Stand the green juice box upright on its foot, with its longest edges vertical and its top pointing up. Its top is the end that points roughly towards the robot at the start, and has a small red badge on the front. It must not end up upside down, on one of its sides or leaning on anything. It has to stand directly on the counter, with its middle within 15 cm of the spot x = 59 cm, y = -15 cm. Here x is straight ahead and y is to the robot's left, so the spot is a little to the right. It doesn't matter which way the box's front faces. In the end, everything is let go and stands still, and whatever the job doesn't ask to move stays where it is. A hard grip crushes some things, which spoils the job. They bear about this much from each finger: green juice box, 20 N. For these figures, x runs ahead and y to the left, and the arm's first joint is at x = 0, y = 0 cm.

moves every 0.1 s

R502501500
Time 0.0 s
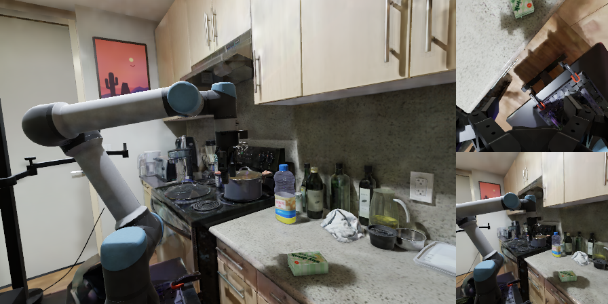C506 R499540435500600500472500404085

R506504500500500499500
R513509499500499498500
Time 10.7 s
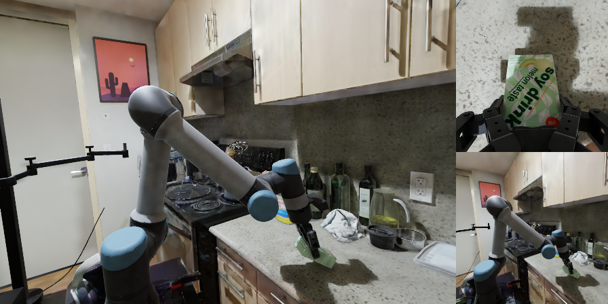C506 R564600428525597501505500400063

R515488504499500522500
R514490504499500521500
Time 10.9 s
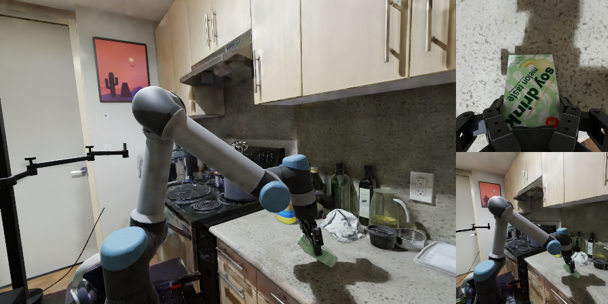C506 R566598428516599500505499400063

R511492503499500516500
R510493503499500515500
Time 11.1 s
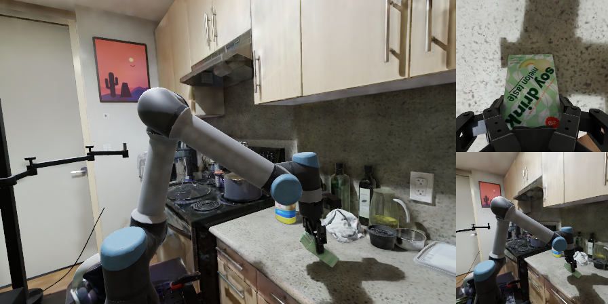C506 R567597429508600500505499400063

R510494503499500515500
R510495503499500516500
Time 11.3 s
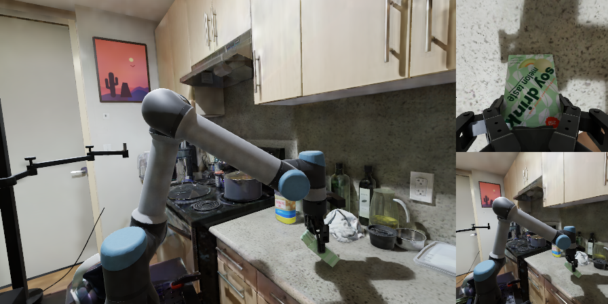C506 R568597429502600499505499400063

R510495503499500515500
R509496503500500516500
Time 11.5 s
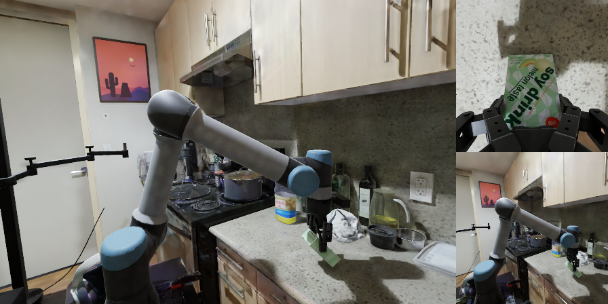C506 R569596429495600499505499400063

R509496503500500516500
R508496503500500515500
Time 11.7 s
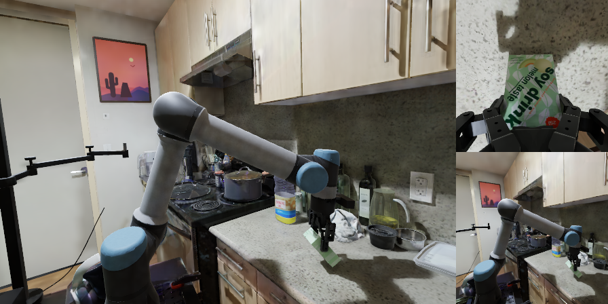C506 R570596429488599499505499400063

R508496502499500515500
R506497502499500512500
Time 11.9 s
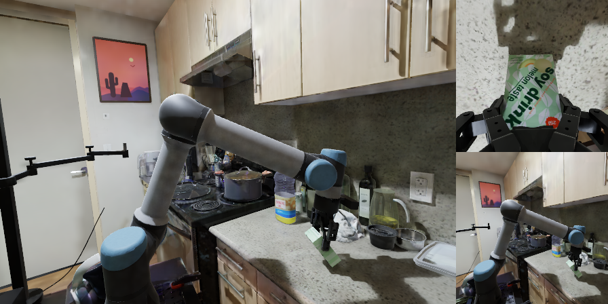C506 R571596429482598498505499400063

R506498502499500512500
R505498502499500513500
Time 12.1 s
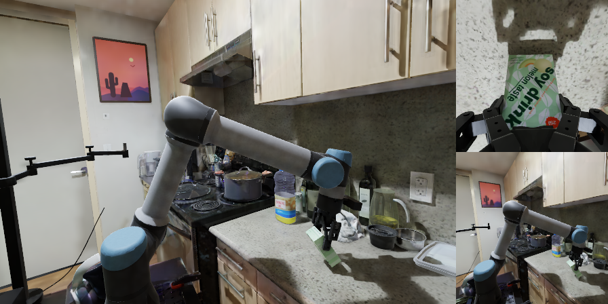C506 R571595429477597498505499400063

R505498502500500513500
R505498502500500513500
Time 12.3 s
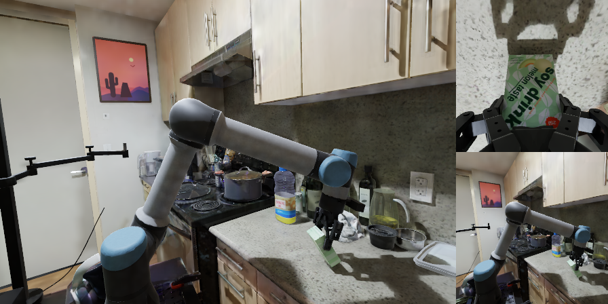C506 R572595430471596498505499400063

R504498502500500512500
R504499502500500513500
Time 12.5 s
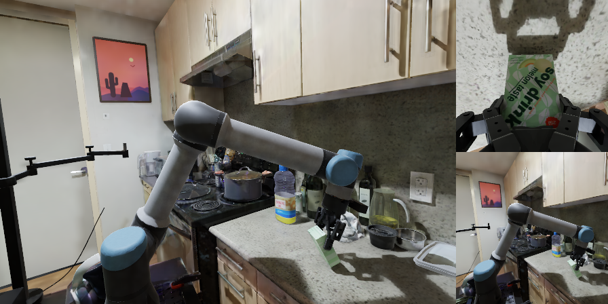C506 R572595430466594498505499400063

R504499502499500515500
R504500502499500517500
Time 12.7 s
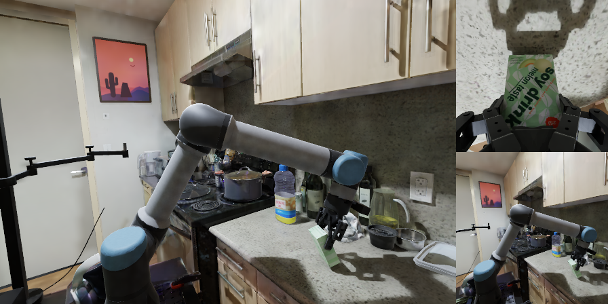C506 R573595430460592497505499400063

R503500501499500515500
R503500501499500517500
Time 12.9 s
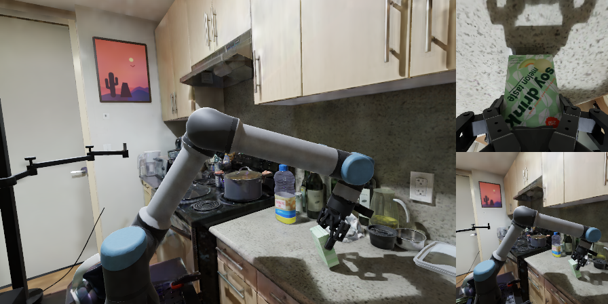C506 R573595430454589497505499400063

R502501501499500519500
R502501501499500519500
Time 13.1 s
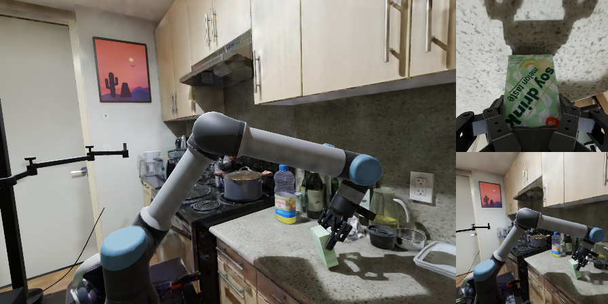C506 R573595430447585496505499400063

R501502502499500520500
R500502502499500520500
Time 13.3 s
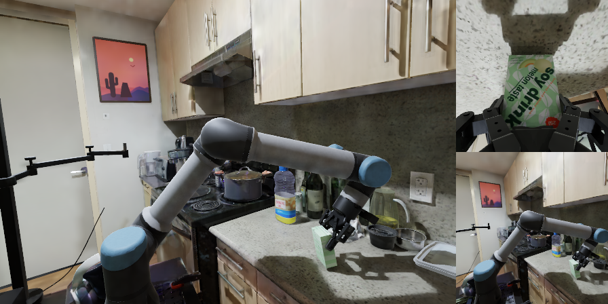C506 R573595430440580496505499400063

R500503501499500520500
R500502501500500516500
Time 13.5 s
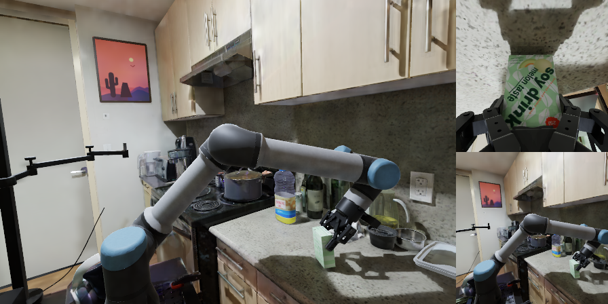C506 R573596430434575496505499400063

R500502501500500511500
R501501501500499507500
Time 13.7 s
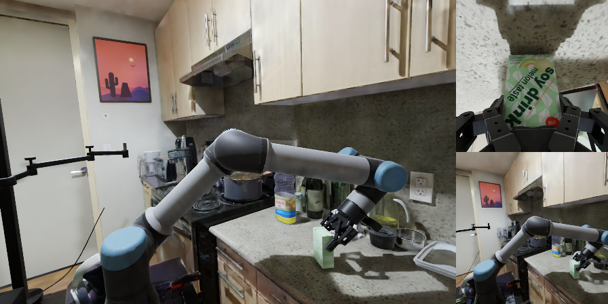C506 R573596430430571496505499400063

R501501501500499503500
hold
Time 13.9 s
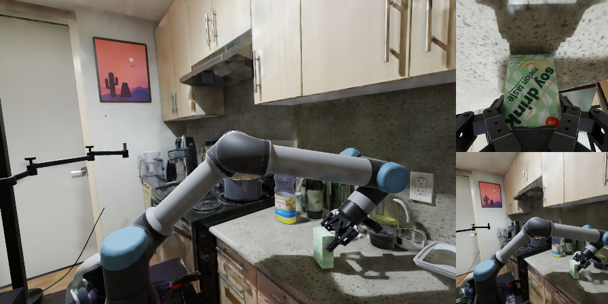C506 R573596430428570495505499400063

hold
hold
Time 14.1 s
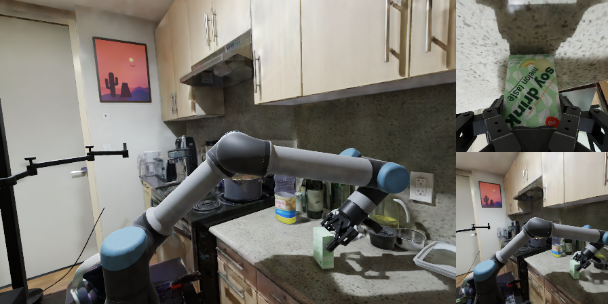C506 R573596430428569495506499400063

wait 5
R500502500
R500502500
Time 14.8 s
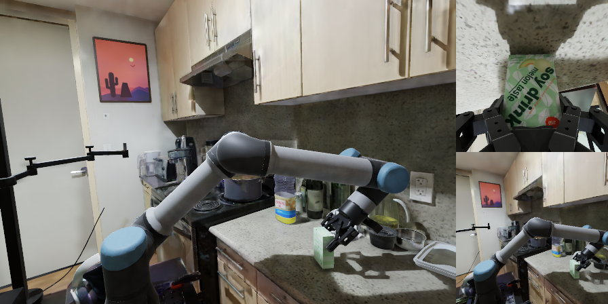C506 R573596430429570495506499400063

R499502500
R499503500
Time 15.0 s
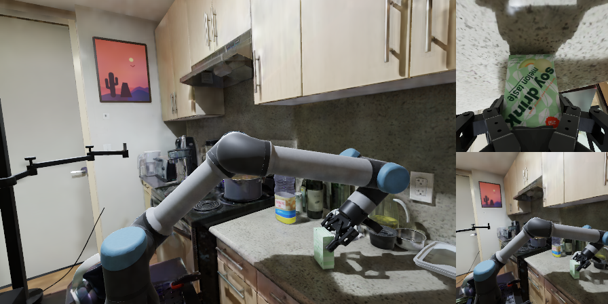C506 R574597430429570495506499400063

R499504500
R499504500
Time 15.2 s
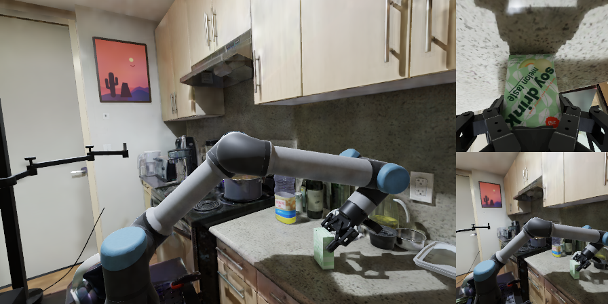C506 R574597430429570495506499400063

R499504500
R499504500
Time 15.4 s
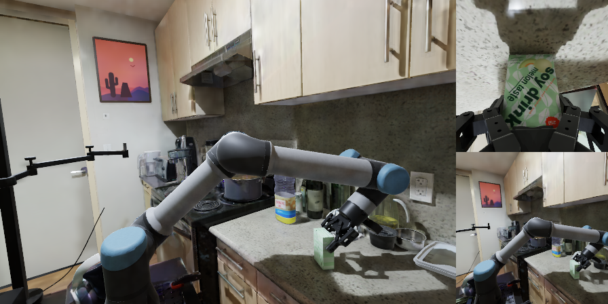C506 R574597430429570495506499400063

R499504500
R499505500
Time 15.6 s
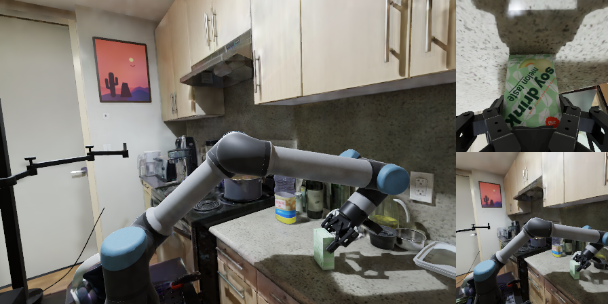C506 R574597430429570495506499400063

R499504500
R499504500
